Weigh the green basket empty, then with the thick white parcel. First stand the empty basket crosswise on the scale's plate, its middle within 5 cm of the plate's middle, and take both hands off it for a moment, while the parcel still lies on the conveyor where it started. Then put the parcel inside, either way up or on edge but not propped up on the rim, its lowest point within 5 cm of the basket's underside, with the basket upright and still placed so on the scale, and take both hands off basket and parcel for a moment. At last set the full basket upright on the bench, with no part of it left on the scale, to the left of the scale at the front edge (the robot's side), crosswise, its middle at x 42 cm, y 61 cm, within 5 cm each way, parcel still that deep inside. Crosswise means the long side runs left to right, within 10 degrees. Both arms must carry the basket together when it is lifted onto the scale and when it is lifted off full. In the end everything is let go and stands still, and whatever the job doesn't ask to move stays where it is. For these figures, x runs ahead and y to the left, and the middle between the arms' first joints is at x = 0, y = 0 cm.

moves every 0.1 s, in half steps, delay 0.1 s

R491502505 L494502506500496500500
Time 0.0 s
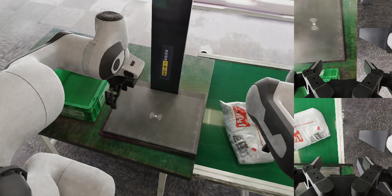C550 R597654343502600501470502405085e557572229 L478655385498600502465501406085e440571272

R481506508501500502500 L486506515500492500500
R459512517502500506500 L470514530499486498500
R447518525502500508500 L459518544501482497500
R438520530500498508500 L453520550501478497500
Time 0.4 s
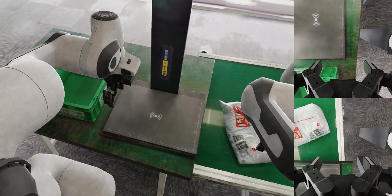C550 R591655345500600502470502405085e557571230 L473657388499600502473502404085e441570274

R438522530500498506500 L455518550501478497500
R438520530502500508500 L455518550499478498500
R438520530502500508500 L453518550500476500500
R437520528502500508500 L453520550500476500500
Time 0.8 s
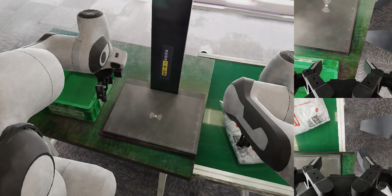C550 R578660351495600504471502404085e560569234 L463661399500600503490503401085e444567282

R438520530500500508500 L455520550501478497500
R438520530500498508500 L453520550501478497500
R438520530500498508500 L453518550501478497500
R436520530502500508500 L455518550499478498500
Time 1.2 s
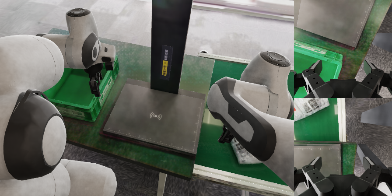C550 R565664356489599504471501404085e562567239 L453665409501600504507504400085e446565292

R436520530502500508500 L455520550499478498500
R438518530502500508500 L453520552501478497500
R438520530500500508500 L455520552501476497500
R437520528500500508500 L455520550501476496500
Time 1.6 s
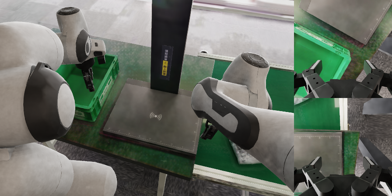C550 R552668362483598506472501404085e563565246 L443669419502600505524505403085e447563304

R436520528502498508500 L455520550501478497500
R436520530502498508500 L455520550501478497500
R436520530502500508500 L455520550499478498500
R438520530500500508500 L455518552499478496500
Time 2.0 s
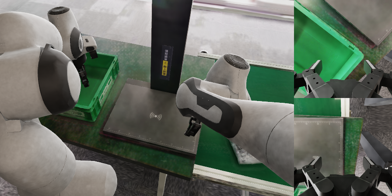C550 R539672368478597507473501404085e563564254 L433673429503600506541505409085e447564316

R438518530502500508500 L453520552501476497500
R436518530502500508500 L455520552501476497500
R436520530502498508500 L455520550501478497500
R436522528500498508500 L453520552499478496500
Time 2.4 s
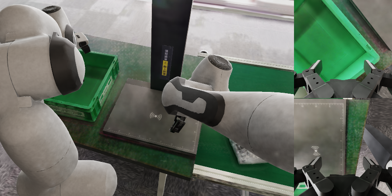C550 R526675374473596509473501404085e563564264 L423677439503600508556505418085e446567328

R438520530500500508500 L453520552501478497500
R438518530500500508500 L455520550501478497500
R436520528502498508500 L455518550501476497500
R436520528502498508500 L453520550499476496500
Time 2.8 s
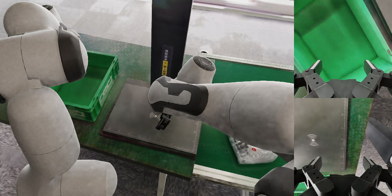C550 R513679380467594509474500404085e561564274 L413681449503599510570504429085e445571339

R436522528502500508500 L453520552499478496500
R436520530500500508500 L455520552499478496500
R436520530500500508500 L455518550501478497500
R436520530500498508500 L455520552501478497500
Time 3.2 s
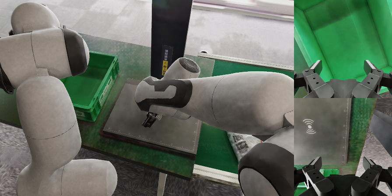C550 R500683385462592510474500403085e559567285 L403685459504599510581503442085e442578351

R438520530502498508500 L455522552501478497500
R436520528502500508500 L458524555499478496500
R436520530503500510500 L460522554499478496500
R436520528500498508500 L467518550499482498490
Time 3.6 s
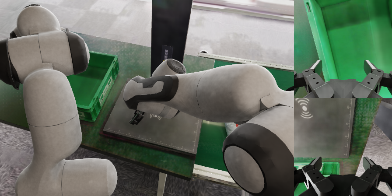C550 R487687391457590511475500403085e556571295 L393689470504599512590502457085e439586360

R438518530500498508500 L472516544501486497490
R436516530502500506500 L480514536501488497490
R433516527502500506500 L482512529499490498500
R432516525 L487512525499492498494
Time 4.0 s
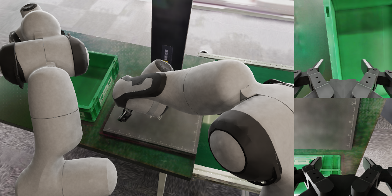C550 R474691397452587512475500403085e553576304 L388692478503599513594501466073e436594367

R436514528501500504500 L489510526499492498500
R436510528 L487512525499492498493
R432510525 L487512525499492498500
R432510523500500500488 L489512526499494498493
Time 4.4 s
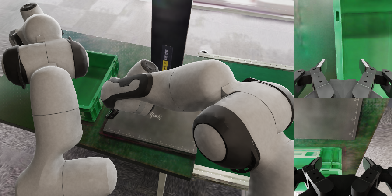C550 R461693402450586513476500403085e547583312 L385694483503599513596500472065e434600371

R434508525500500500488 L489512526499494498500
R438508523500500500487 L495508516
R436506524 L500504506
R445506519497500499494 L504500499
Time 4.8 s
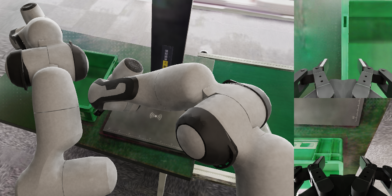C550 R447694406450586513476500403071e541589316 L383696487503599513597500475059e432605374

R455508518
R469504516
R473504513
R473506508
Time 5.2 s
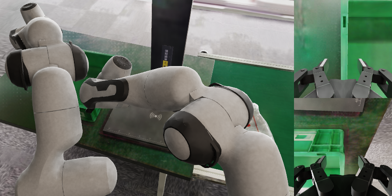C550 R438695409450586512476500403066e535595319 L383696487504599513597500475059e432605374

R473506508
R483504507
R487502506500500500494
R487502506500500500494
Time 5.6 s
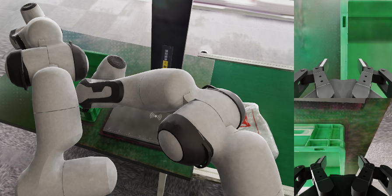C550 R434695411450586512476500403065e533598320 L383696487504599513597499475059e432605374

R483504505
R487506504
R489504504
R489504504
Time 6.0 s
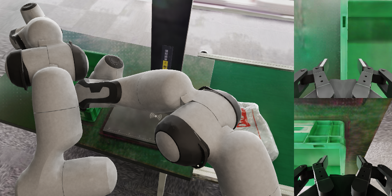C550 R431696412450586512476500403060e531600320 L383696487504599513597499475059e432605374

R485504505
R491504505
R499502503
hold
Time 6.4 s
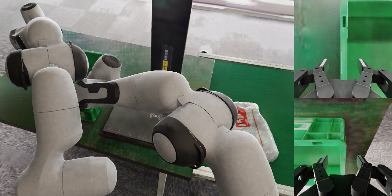C550 R429696412450586513475500403060e530602321 L383696487504599513597499475059e432605374

hold
hold
R487526500499500498494 L501522497501500502495
R475548501499502498494 L505546496501502502495
R468556506502502499491 L506556498501502502491
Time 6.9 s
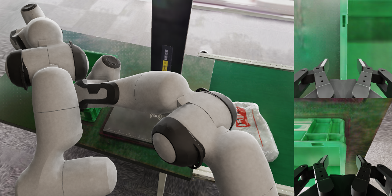C550 R428698412450586512475499403056e529603321 L384698486504599513597500475056e433605374

R471546509503502501495 L503548503500500500495
R483526507500500500491 L500528506500500500491
R488518508500500500495 L498520507500502500495
R493512504500500500460 L498512507503502501460
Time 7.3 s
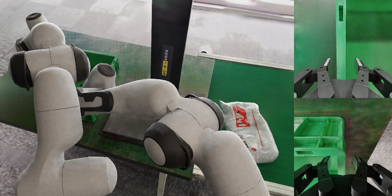C550 R424707413450586513475500403046e525611323 L385707486504599513597500475046e433608376

R494506502500500500460 L497508503502500499460
R498502501500500500460 L498502501500500500460
R499500503500500500469 L500500500500500500468
R500502500500500500478 L499498503501500502477
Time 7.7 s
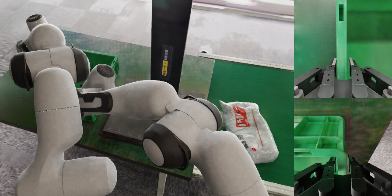C550 R423708413450586513475500403019e524612324 L384709486504599513597500475018e432609376

R498502501500500500485 L500500500500500500485
R500502500500500500485 L494496502501500502493
R500502500500500500485 L494496502501500502493
R500492500 L497486503501500502493
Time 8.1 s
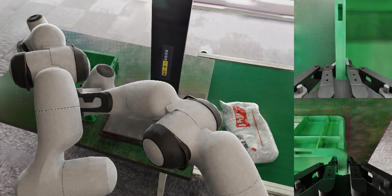C550 R423708413450586513475500403016e524612324 L385709486504599513597500475007e433609376

R502482499 L497476503
R503456497 L499454498
R508438491 L505438494
R510432486 L507434489
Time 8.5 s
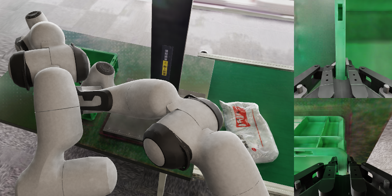C550 R422703413450586513475500403016e525610323 L384703486503599513597500475007e433606375

R514438483 L510440486
R510470486 L505470490
R506492494 L503492497
R504504499 L501504502
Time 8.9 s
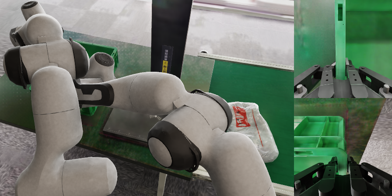C550 R424693411450586513475500403016e527603320 L386693484503599513597500475007e434600372

hold
R502496499 L499494503
R501496497 L498494501
R501498497
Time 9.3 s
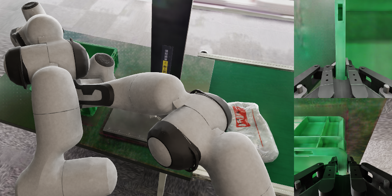C550 R424693412450586513475500403016e527603320 L386694484503599513597500475007e435600372

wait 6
R513500494 L505500494500498500493
R522500489499496498490 L508500487500496500493
R542500481500490500490 L516498472500492500493
R555500475500486500490 L521498460502488499493
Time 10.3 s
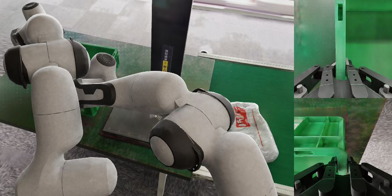C550 R427693410451586512477500403016e529600319 L387694482503599513597500477007e436598371

R568500470500486500490 L526498450503486501493
R568500469498486501490 L530500449501486502493
R566500471499486503490 L528498449501484502493
R569500472499484503490 L528498449501484502493
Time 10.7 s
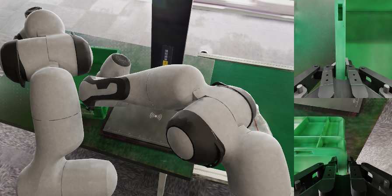C550 R440693405450586507487500401016e538593318 L393694473502599513599500487007e440589364

R569500472500484500490 L530498447503484501493
R566498471500484500490 L530498447502484499493
R567500473500484500490 L530498447502484499493
R567500473499484503490 L530498447501484502493
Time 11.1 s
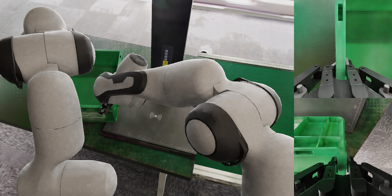C550 R454693400449586501499500400016e547586316 L399694462501599513600499499007e444581356

R570500476498484501490 L534498448501484502493
R570498476498484501490 L534498448501484502493
R569498479500484500490 L531496446501484502493
R569500481501482502490 L531496446503482501493
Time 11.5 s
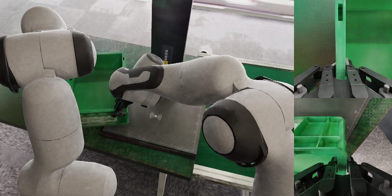C550 R468693396449586495510500401016e554582313 L407694450499599513599500510007e447575347

R572500488500482500490 L535498449503482501493
R572500490498482501490 L535498449501482502493
R572498495498482501490 L536496453501482502493
R572498496500480500490 L537496451503480501493
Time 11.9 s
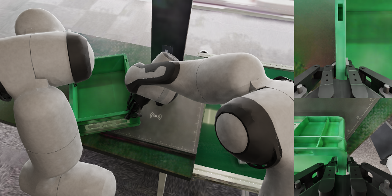C550 R482693393450586488523500403016e559579310 L415694440497599512597500523007e448570337

R573498500500480500490 L537496451503480501493
R573500500500480500490 L539498450503480501493
R573498505500480500490 L542496453503480501493
R573498507500478500490 L541498452503478501493
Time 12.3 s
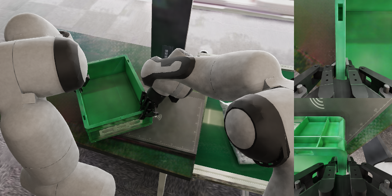C550 R497693393452586481537500407016e564578310 L424694429495599512593500537007e447566327

R571498507500478500490 L543498451502478499493
R571498507500478500490 L543498451502478499493
R570500510500478500490 L546498452501478502493
R568500510498478501490 L546496452501478502493
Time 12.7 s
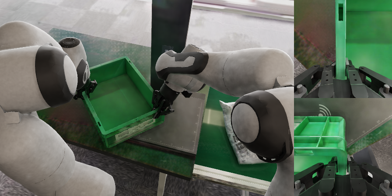C550 R512693394456586474551500414016e568579311 L434694419493599511586500551007e445564317

R567500513498478501490 L546496452501480502493
R564498511500478500490 L546498452502480499493
R563498514500480500490 L547498454503478501493
R561500515500480500490 L548498454503478501493
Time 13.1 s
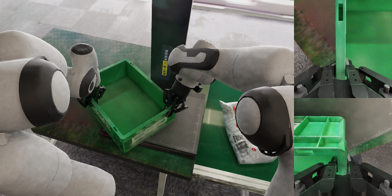C550 R525693396460586468563500422016e572581313 L444694409492599510578500563007e444564308

R560500519500478500490 L551498455501478502493
R562500523500478500490 L552498457500478500493
R559498528500478500490 L555496460500478500493
R560500532500476500490 L557496461500478500493
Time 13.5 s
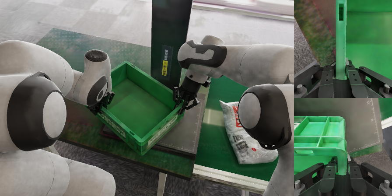C550 R538693399465586462574500433016e575584317 L456694400490599509567500574007e445564300

R559500536500476500490 L560498463500476500493
R558500539500476500490 L561498466500476500493
R554500540500476500490 L562498470500476500493
R555500542500476500490 L562498470500476500493
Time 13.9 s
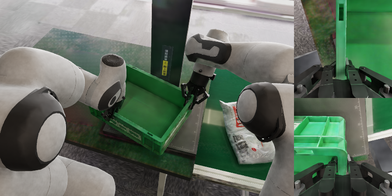C550 R549693406472586457584500446016e578591323 L468694392488599507554500584007e446564296

R548502540500478500490 L559500473500478500493
R543502539500478500490 L557500474500480500493
R533506532500482500490 L544502480501482502493
R528508529500486500490 L537506484501486502493
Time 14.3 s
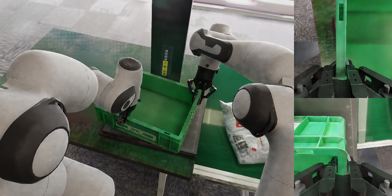C550 R559693412479586453591500459016e579599330 L481694387488599506541500591007e448564296

R521510521500490500490 L528508489500490500493
R519508519499490498490 L526510490500490500493
R517510520502490499490 L522512491500490500493
R514512519502492499490 L520512492500490500493
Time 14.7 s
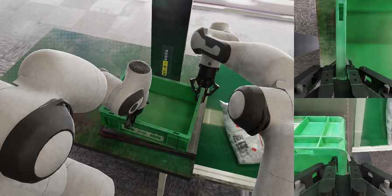C550 R563694416483585451594500466016e579605334 L487695385487599505534500594007e450564298

R512510511 L515508495500494500493
R507508510500496500490 L511506496
R505510511500496500490 L507508496500496500493e521500500
R506514513500494500490 L509512495500494500493e524500503
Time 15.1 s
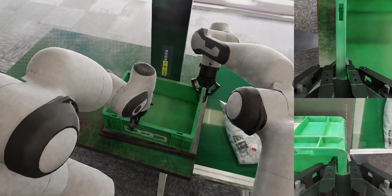C550 R565696418484585450595500469016e579608335 L490697384487599505531500595008e452563300

R505512511 L507510496
R505510509 L506510498
R504512507 L504512499500496500493
R504512507 L503512497
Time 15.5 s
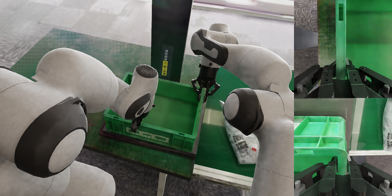C550 R566698419485585450596500471016e579611337 L492699383487599504529500596007e455564300

R502508506 L499506498
R499506504 Le511500495
R499506504 Le511500495
R499506504
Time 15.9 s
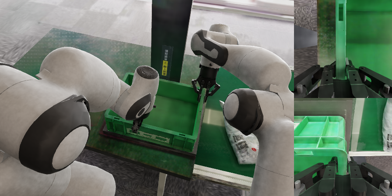C550 R566699419485585450596500471016e579612337 L492700383487599504528500596007e456564301

R499506503
R499506503
R501506502
R501506502
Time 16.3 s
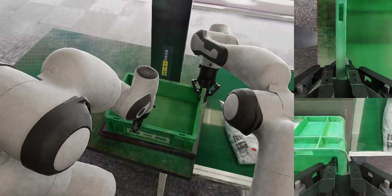C550 R566699419485585450596500471016e579612337 L492700383487599504528500596007e456564301

R501506502
R501506502
R501506502
R501506504
